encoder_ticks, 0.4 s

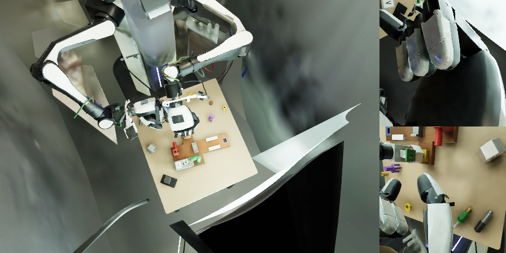R joints -52 -46 51 -45 70 -85, 358 -85 137, 11 50 -86, 11 -86 -49, 24, tips 43 99 65, 46 48 71, 22 75 5, 35 74 -9, 46 75 -28. L joints -1 -92 48 64 80 2, 404 -6 177, -7 -25 -97, 97 -22 -1, 26, tips 39 -100 72, 39 -48 74, 22 -73 14, 36 -74 -2, 51 -73 -16. Camera 766 -135 1452, -26 10 -96, 37 93 0
1458,1519,2629,1542,2845,1076,24,43,99,65,46,48,71,22,75,5,35,74,-9,46,75,-28,2036,1006,2590,2778,2963,2071,26,39,-100,72,39,-48,74,22,-73,14,36,-74,-2,51,-73,-16

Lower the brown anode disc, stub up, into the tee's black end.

1456,1519,2631,1542,2848,1076,30,43,98,65,46,48,71,22,75,5,35,74,-9,46,75,-28,1938,1151,2468,2697,2941,2163,32,39,-100,72,39,-48,74,22,-73,14,36,-74,-2,51,-73,-16
